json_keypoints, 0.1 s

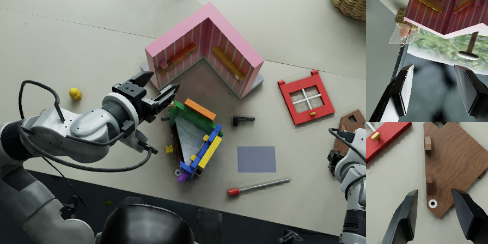R 299 -360 39, 50 -8 -86, -16 -99 0, 41. L 297 50 315, 77 -42 -48, 32 90 -29, 50. Camera 77 -32 936, 25 5 -97, 20 -98 0
{"right": {"points": [240.0, -350.3, 143.0, 304.4, -330.1, 39.1, 294.5, -390.4, 39.3]}, "left": {"points": [205.4, 101.0, 373.0, 308.4, 81.7, 304.9, 286.4, 18.7, 325.2]}}

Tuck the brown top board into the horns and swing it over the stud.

{"right": {"points": [245.5, -351.4, 135.4, 310.2, -329.6, 32.0, 300.9, -390.4, 31.6]}, "left": {"points": [205.1, 100.8, 372.8, 308.5, 82.3, 304.6, 286.0, 17.8, 325.4]}}
